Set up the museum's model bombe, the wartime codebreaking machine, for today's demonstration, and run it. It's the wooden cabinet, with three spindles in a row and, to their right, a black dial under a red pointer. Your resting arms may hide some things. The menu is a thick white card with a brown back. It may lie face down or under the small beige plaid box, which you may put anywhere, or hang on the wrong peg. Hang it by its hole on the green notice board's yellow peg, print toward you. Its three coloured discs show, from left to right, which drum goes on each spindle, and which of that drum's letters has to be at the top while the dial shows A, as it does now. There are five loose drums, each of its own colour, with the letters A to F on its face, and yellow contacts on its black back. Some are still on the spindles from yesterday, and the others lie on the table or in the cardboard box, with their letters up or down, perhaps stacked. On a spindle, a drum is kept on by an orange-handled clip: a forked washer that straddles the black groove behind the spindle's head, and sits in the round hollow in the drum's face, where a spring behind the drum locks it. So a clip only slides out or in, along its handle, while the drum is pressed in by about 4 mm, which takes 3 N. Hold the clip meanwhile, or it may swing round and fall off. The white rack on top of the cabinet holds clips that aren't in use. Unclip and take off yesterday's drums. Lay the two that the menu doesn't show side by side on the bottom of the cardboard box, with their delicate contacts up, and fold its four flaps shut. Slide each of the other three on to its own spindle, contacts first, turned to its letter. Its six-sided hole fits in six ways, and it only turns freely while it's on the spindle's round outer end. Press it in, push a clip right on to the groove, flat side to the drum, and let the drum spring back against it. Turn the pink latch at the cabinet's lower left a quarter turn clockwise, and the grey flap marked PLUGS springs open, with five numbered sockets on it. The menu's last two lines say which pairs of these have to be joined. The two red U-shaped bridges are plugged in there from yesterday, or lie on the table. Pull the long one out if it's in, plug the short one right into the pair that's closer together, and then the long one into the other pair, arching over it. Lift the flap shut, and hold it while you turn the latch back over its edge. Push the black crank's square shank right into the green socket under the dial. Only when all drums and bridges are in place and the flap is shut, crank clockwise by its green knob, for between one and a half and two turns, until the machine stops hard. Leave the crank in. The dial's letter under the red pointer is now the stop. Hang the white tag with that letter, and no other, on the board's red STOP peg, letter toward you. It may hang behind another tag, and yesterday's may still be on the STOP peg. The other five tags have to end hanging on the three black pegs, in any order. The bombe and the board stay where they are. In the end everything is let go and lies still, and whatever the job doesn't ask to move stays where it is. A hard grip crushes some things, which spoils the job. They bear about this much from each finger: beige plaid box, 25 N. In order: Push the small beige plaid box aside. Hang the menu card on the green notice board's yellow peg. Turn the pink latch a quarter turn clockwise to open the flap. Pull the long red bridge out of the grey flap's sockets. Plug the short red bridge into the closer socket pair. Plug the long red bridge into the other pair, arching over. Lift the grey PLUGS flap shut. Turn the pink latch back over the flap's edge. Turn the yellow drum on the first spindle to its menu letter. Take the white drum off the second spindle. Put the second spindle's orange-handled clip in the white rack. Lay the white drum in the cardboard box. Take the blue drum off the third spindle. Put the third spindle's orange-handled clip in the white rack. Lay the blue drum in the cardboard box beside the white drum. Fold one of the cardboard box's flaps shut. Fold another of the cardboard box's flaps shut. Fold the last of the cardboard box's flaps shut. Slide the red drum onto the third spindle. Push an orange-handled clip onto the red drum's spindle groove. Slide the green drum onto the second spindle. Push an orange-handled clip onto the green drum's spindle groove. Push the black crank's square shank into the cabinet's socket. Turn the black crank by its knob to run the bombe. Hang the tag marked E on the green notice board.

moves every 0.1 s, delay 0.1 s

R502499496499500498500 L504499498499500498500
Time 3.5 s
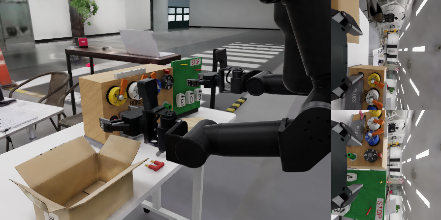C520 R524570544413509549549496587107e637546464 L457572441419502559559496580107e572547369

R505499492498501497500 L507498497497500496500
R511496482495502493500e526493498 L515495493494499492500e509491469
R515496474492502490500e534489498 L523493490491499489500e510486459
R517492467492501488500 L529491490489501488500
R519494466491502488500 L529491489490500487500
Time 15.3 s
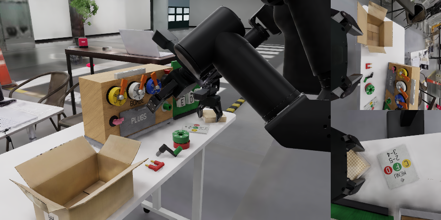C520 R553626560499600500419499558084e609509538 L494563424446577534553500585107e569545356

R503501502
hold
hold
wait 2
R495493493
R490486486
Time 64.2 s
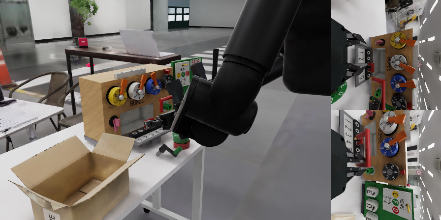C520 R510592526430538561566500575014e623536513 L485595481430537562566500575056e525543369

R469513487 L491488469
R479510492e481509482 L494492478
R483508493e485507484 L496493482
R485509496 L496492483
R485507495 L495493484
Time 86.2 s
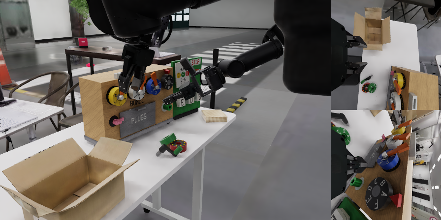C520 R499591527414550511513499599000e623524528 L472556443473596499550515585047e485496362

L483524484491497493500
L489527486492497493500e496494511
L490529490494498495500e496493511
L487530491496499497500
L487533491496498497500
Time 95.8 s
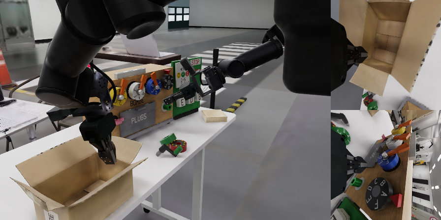C520 R499591526414550511513499599000e623524528 L461593412521598506529488595000e486495357

L496479500
L500491498
L499496500
hold
hold
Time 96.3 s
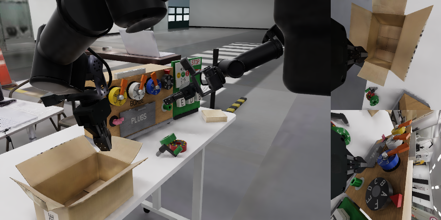C520 R499591526414550511513499599000e623524528 L460586411521598507529487595000e487493353

R501493487496505499534 L505496507505494500540
R501485475491511498534 L511492514510489499540
R499487478493506499525 L509496506507492499540
R496486478494506500508 L509497506507492500540
R496483476492512498500 L511494513510489500536
R495485476493507500500 L511496507506493499523
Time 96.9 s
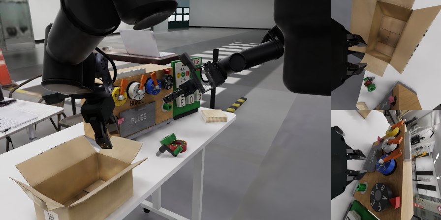C520 R500586518419555519529509595033e623525527 L463583418518595525513473595059e491491346

R493484478493506500500 L509497506506493499510
R493482477491510498500 L509495512509490499500
R490481476493507500500 L509496507507492499500
R489482479494507500500 L509497506506493499500
R487481477493509499500 L508496509508491500500
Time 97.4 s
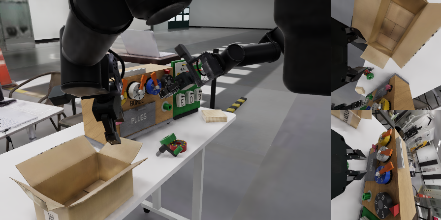C520 R497578507423559524543520588034e618529522 L467580423514591540499460592075e495489339

R484478474492508500500e481515480 L509496509507491500500
R482477477493507500500e479513480 L509497508507492499500
R480477478494507500500 L509497510508492499500
R479477479494506500500 L509498508507491499500
R476478482495505500500 L510497509507491499500
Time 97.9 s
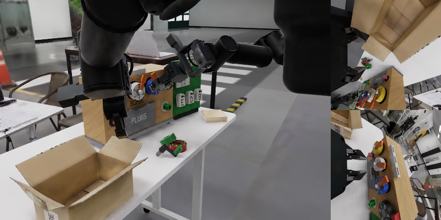C520 R489568495428564527555529578034e608535513 L470577429506584555484447583075e498488334

R474478484496504500500 L510497509508491499500
R474478484497504500500 L510498509508492499500
R472478488498503500500 L509499508507492499500
R470478489498502500500 L509498509507491499500
R470478492498502501500 L509498509507491499500
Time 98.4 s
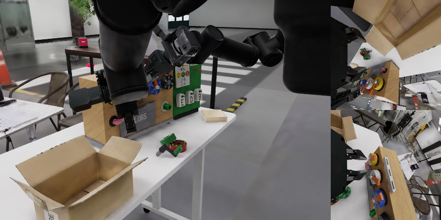C520 R477558487431566528561532573034e593535506 L472575435496574567471435570075e500488331

R482487495 L510497512509490499500
R494496499 L511496515511488499500
Re496492509 L513497516511488498500
Re496491511 L513497517511488498500
R500499502 L511497517512487499500
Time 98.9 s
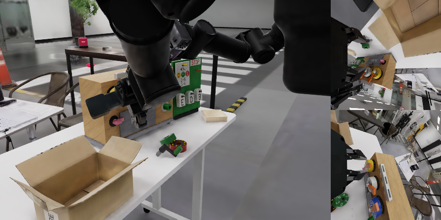C520 R471554485430566527561535571034e586532505 L475572443480560577457423548075e501490332

L512497518512488498500
L512498518511488498500
L510497519511487499500e503529511
Re496491510 L510497521512488499500e507535511
Re496491511 L510500519512487497500
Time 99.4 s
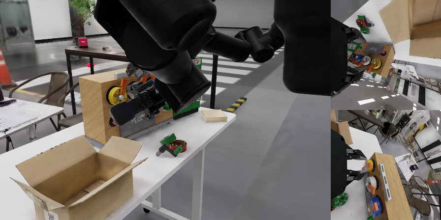C520 R471554485431566528561534571034e585531506 L477568452460542581450416518075e500500337

R500499502 L507501519512487497500
L506500520513487498500
L502503520512486498500
L501503521511486498500
Re496492508 L497503522512487498500
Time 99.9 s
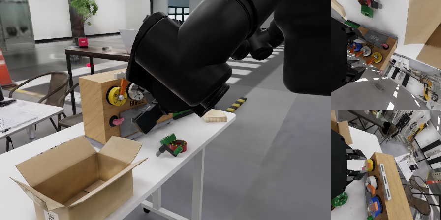C520 R471553485431566528561534571034e585529508 L478567463440524577448416486075e508521345

Re496492508 L495503524512487498500e534543527
L488505526512486499500e538542533
L486510525511487498500
L489507517507491498500
L488505512504495499500e520515518
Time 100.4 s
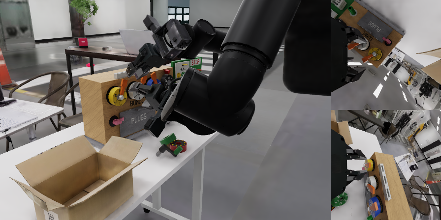C520 R471553485430566528561534571034e584527510 L473568475425511565453422458075e521539360

Re496493506 L485505510503497500500e521514515
Re496492507 L487510506502497499500
L490507505501497499500
L491504505e515508511
L492502505501498500500e518508510
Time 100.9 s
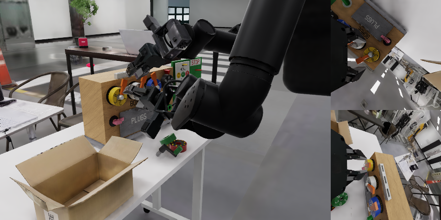C520 R471553485431566528561534571034e584526512 L467570480422508562455424453075e527544367

L494507501502497499500
L495505502
L494504502
Re496493505 L494502504501499500500e510504508
Re496493505 L496501502e511504506
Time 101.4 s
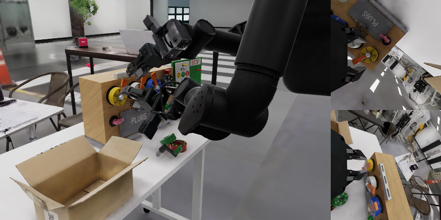C520 R471554485431566528561534571034e583525512 L464571482420507560456425450075e531546371

L500503499
L500503498
L500502499
hold
hold
hold
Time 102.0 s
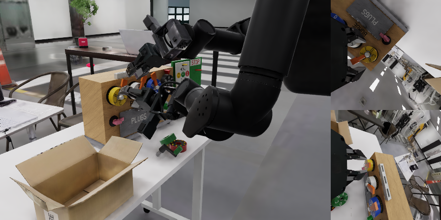C520 R471553485430566528561534571034e583524513 L463572482420507559456426449075e534547373

hold
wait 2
R493507503 L492501506
R487512505 L486501511
R489511505 L486498511
R491509504 L488498510
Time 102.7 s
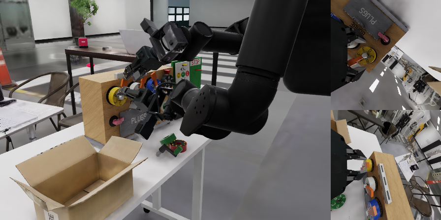C520 R468556487430566528561534571034e582523513 L460573484420507560456426450075e533547375

R491508503 L489499508
R493508503 L490498507e500501510
R494506502 L492498506e501501509
R496503501 L496500503
R496503501e495494502 L495499503
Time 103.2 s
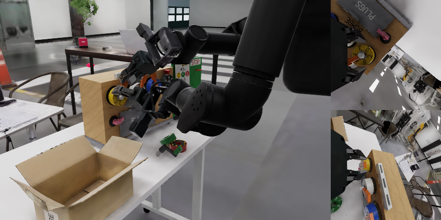C520 R464560488431566528561534571034e579523511 L456573488420507560456426450075e531547380

R495504501e495494502 L494499505
R495505504 L493498506
R495504503 L493498505
R497503501 L496498503
R499501499 L498499501
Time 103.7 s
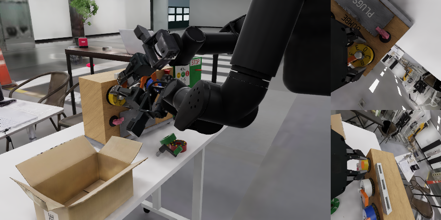C520 R462562489430566528561534571034e578522511 L454573489420507559456426450075e530546382

R500500499500500500466 L499499501500500500460
R500500499500500500466 L499499501500500500460
R500500499500500500479 L500499501500500500460
R500500499500500500479 L500499501500500500460
R500500499500500500479 L500499501500500500460
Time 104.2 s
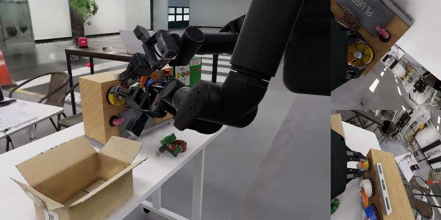C520 R462562489430566528561534571021e578522511 L453573489420507559456425450066e530546382

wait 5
L499500502
L497500503
L497499503
L497500503
L498500502
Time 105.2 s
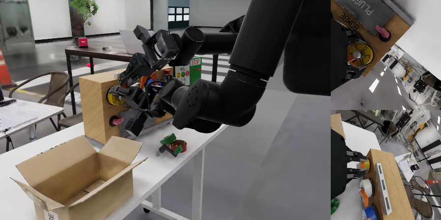C520 R462562489430566528561534571022e578522511 L452573490420507559456425450066e530546383

L499500502
L499499502
L499499502
R501498501 L499500502
R501496501 L499500502
R502493502 L499499502
R502492503e499492508 L499500501
R502491503e499491509 L499500501
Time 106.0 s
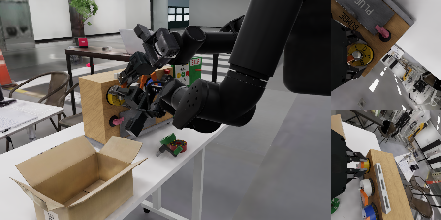C520 R462560489430566528561534571022e578521512 L452573490419507559457425449066e530546383

R502489504 L499499502
R503489504 L499499502
R503489505 L499500501
R504486506 L499500501
R506482508 L499499502
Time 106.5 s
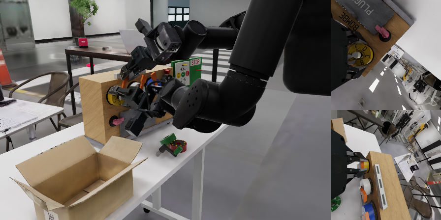C520 R464556489430566527561534572022e578518515 L452573490419507559457425449066e530546383

R508480506 L503500498
R509479505 L507500494
R511479503 L512500490
R512480502 L514500488
R507488502 L510500492
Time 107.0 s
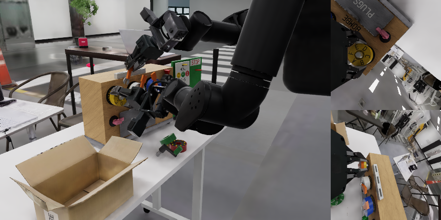C520 R469547490431566528561534571022e580517519 L455573488420507559456426450066e531547381

R502495504 L510500492
R501498505e499493505 L511500490
R500498505e499492506 L510500491
R500498504 L508500493
R500499503 L508500493
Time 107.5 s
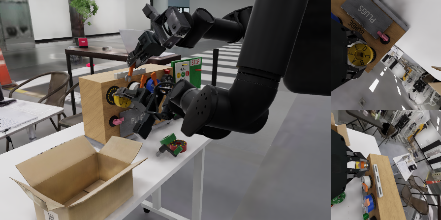C520 R470545490430566528561534571022e581515521 L460573484420507559456426450066e534547376

R500499503 L507500493
R500499502 L505500493
L503500494
L503500494
Re498494503 L504500494
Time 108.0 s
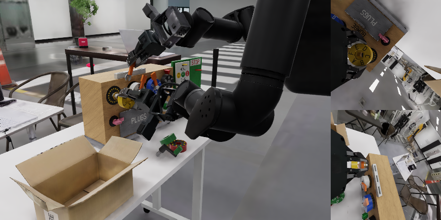C520 R470544491430566528561534571022e581514521 L463573482420507560456426450066e535547373

Re498494503 L503500495
L501500497
L499499498
L499499498
L499499498
L499499498
hold
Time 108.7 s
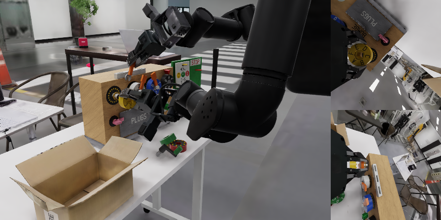C520 R470544490430566528561534571022e580513522 L464573481420507560456426450066e536547372

hold
hold
R498497496503500497490 L509496496498500504490
R497493493506500494490 L518491492495501507490
R494489489508500494490 L521489500492502509490
R494489490508500494490 L517485507490503512490
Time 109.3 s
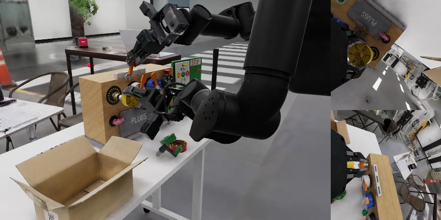C520 R470543489434568532563527573022e577511520 L467570479419504559462420454066e536547370

R496494493505499497490 L514484511489503513490
R498497499e494488502 L511484510489503514490
Re496489504 L510487510489503513490
R500498502 L509488509488502513490
L508490508487502513490
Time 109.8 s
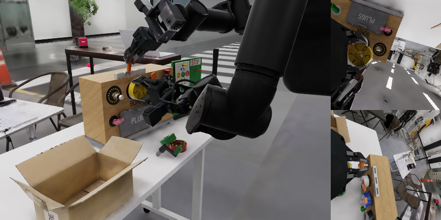C520 R468541487437569536564520574022e572506519 L473563482421497562483405474066e532546372

L507492507487502513490
L506494506487501513490e493498508
Re496489503 L505495506487501512490e494498508
Re495487504 L505498505487500511490
L503497504486500512490
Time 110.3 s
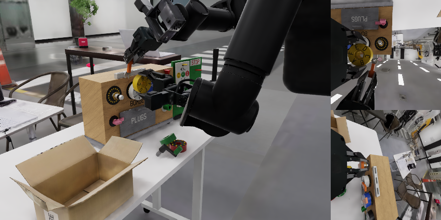C520 R468541487437569536564520574022e571504520 L476559485423495564505400498066e528545376

L502498503486500512490
L501499503486500513490
L500501502486500513490
Re496488503 L498502501486500512490
Re495487503 L496503500486499512490e495497501
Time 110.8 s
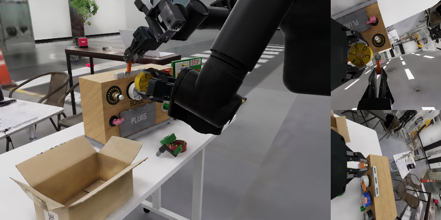C520 R469541487437569536564520574022e571503520 L478558485424494565526406523066e521542379

L495503499486499513490e498499500
L494508497486498511490
L494508497486498512490
L493507497486498513490
Re496488502 L491508496486498512490
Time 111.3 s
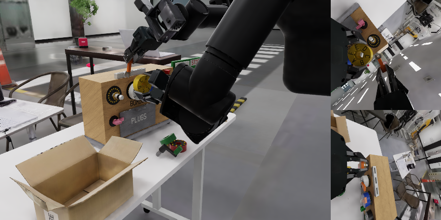C520 R468540487437568536564520575022e570500521 L476560485424494565545423545066e518541380

Re496487502 L490509496486498512490
L489509496486498513490
L489510495486498513490
L488511494487498512490
L487512494487498512490
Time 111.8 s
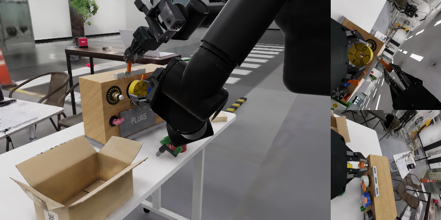C520 R468540487437568536564520575022e569497522 L472565483424493565558449563066e515539380

Re496489501 L487511494489498511490
Re496488501 L489508495492498508490e502501499
L492507496494498506490e503502499
L493507495495498505490
L493507497496499504490
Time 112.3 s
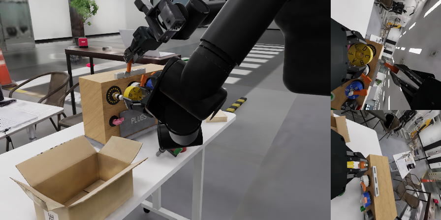C520 R468540487437568536564520575022e568495522 L468569481424491564563469571066e514538379

L493505497496499504490
L494504498496499504490
Re496490500 L494505498496499504490
Re496489500 L495503498497499503490
L497501499
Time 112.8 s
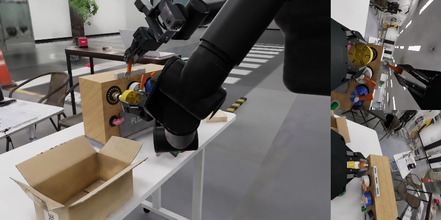C520 R469541487437569536564520574022e568493522 L466572479424490564564479574066e514538380

hold
hold
hold
hold
hold
hold
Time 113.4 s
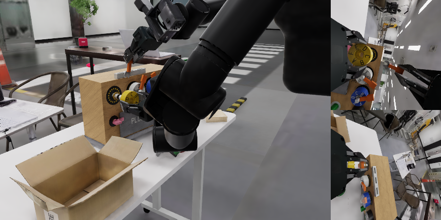C520 R468540487437569536564520575022e568492523 L465572479424490564564480574066e514538380

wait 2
L497500502
L495500504
L495499506
L494498506501501499490
L493499507
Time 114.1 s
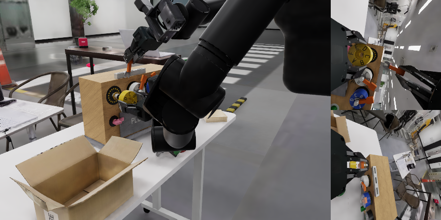C520 R468540487437569536564520575022e568492523 L463572480424491564564480574066e514538382

L492499507
L492498508
L492498508
L492499509
L492500509
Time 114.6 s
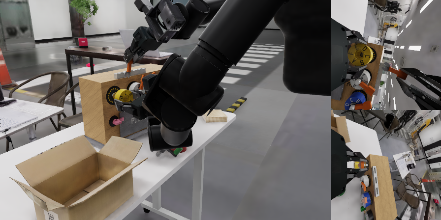C520 R468540487437569536564520575022e568492523 L459572484424490564565479573066e514538385

L492500507
L493500507
L493500507
L492500506
L493500506
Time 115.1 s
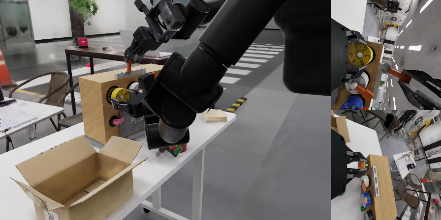C520 R468540487437569536564520575022e568492523 L456572487424490564565479573066e514538389

L494500506
L495500504
L495500504
L494500505
L496500504
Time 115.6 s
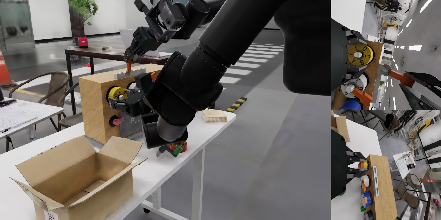C520 R468540487437569536564520575022e568492523 L453572490424490564565479573066e515538392

L497500502
L497500502
L498500502
hold
hold
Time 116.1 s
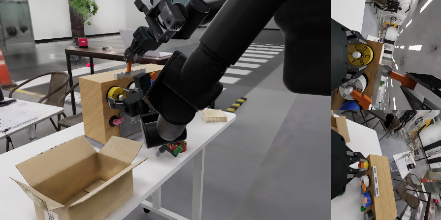C520 R468540487437569536564520575022e567492522 L452572490424490564565479573066e515538393

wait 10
R494499500
R489498500
R490509502
R494518502
R498522501
R499514501
